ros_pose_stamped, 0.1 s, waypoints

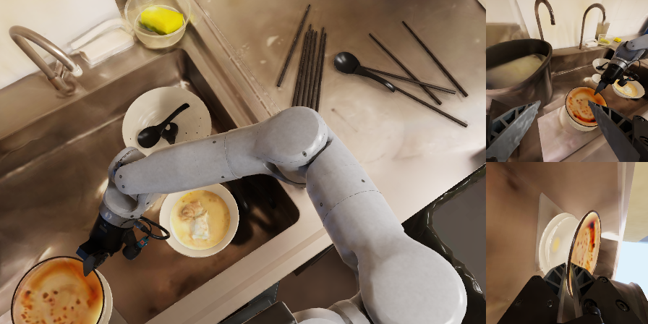R 331 210 132, -29 77 -57, -23 52 82, 3. L 249 405 327, 75 -29 -60, -37 -93 -1, 78. Camera 87 -9 1111, 28 -16 -95, -51 -86 0
right_pose: {position: {x: 0.3314, y: 0.2103, z: 0.1317}, orientation: {x: 0.172, y: -0.870, z: -0.456, w: 0.079}}
right_gripper: {position: 0.0025}
left_pose: {position: {x: 0.2488, y: 0.4047, z: 0.3271}, orientation: {x: 0.879, y: -0.167, z: 0.439, w: 0.081}}
left_gripper: {position: 0.0784}

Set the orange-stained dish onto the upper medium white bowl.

right_pose: {position: {x: 0.3315, y: 0.2148, z: 0.1120}, orientation: {x: 0.187, y: -0.867, z: -0.454, w: 0.086}}
right_gripper: {position: 0.0000}
